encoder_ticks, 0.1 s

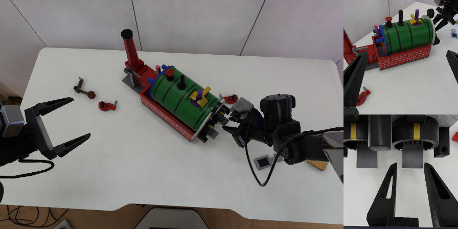R joints 14 124 -49 -22 25 -28, 395 -159 84, 44 54 -72, 78 -62 1, 34. L joints 10 96 -23 -56 -65 15, 320 230 276, 55 -82 -14, -83 -56 -1, 97. Camera 146 11 729, 39 1 -92, 4 -100 0
2213,3464,1494,1800,2330,1725,34,2158,3141,1785,1415,1314,2222,97

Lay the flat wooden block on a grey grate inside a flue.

2184,3413,1460,1958,2274,1692,56,2158,3141,1785,1415,1314,2222,97
